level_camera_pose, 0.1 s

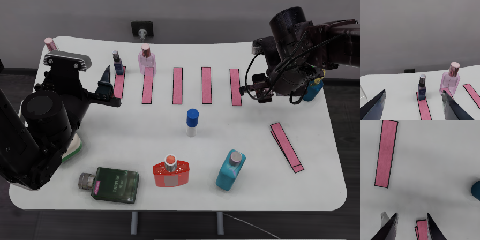R 204 617 379, -3 97 24, 98 -2 20, 33. L -178 555 402, 20 17 96, 98 -1 -21, 65. Camera 691, 1 89 45, 100 -1 0
R551654345497597524598498520033 L455639351520517596598499479065

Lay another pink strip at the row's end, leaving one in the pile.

R554656339494597525596499527034
